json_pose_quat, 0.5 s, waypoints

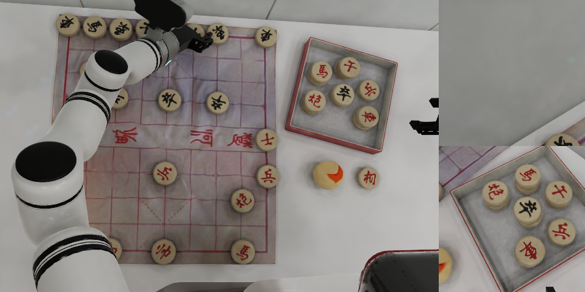R 349 -282 112, 25 26 -93, 71 -71 -1, 57. L 538 158 38, 55 -40 -73, -58 -82 1, 53. Camera 153 209 870, 17 -11 -98, -1 -99 11
{"right": {"position": [0.349, -0.282, 0.112], "rotation": [0.073, -0.908, -0.377, -0.169], "gripper": 0.057}, "left": {"position": [0.538, 0.158, 0.038], "rotation": [0.116, 0.887, -0.279, 0.348], "gripper": 0.053}}

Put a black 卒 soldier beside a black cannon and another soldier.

{"left": {"position": [0.531, 0.150, 0.072], "rotation": [0.114, 0.887, -0.281, 0.348], "gripper": 0.052}}
